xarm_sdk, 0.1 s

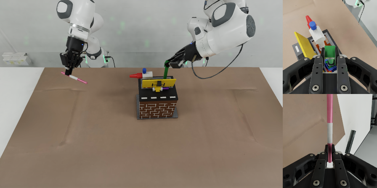R 501 -380 304, 65 -30 -70, 63 -30 72, 11. L 470 92 338, -28 -63 -72, -90 43 -3, 23. Camera 1058 -40 876, -60 1 -80, 0 100 1
right.set_servo_cartesian([500.6, -380.3, 303.7, 134.2, -0.2, 64.8])
right.set_gripper_position(102)
left.set_servo_cartesian([469.7, 92.2, 338.3, -177.6, -43.9, -117.4])
left.set_gripper_position(222)

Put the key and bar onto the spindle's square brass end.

right.set_servo_cartesian([500.6, -380.1, 303.9, 134.2, -0.2, 64.8])
right.set_gripper_position(0)
left.set_servo_cartesian([469.7, 92.2, 336.8, -177.7, -43.8, -117.4])
left.set_gripper_position(0)
